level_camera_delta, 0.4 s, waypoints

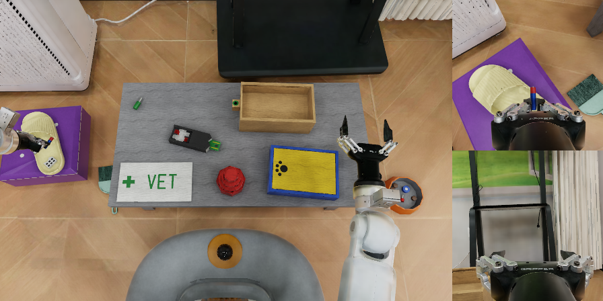R 361 751 364, 9 -1 100, 99 5 -9, 101. L -598 989 386, 3 94 33, 89 13 -45, 10. Camera 1198, 0 94 34, 100 0 0

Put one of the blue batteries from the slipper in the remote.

L645418491490552492490
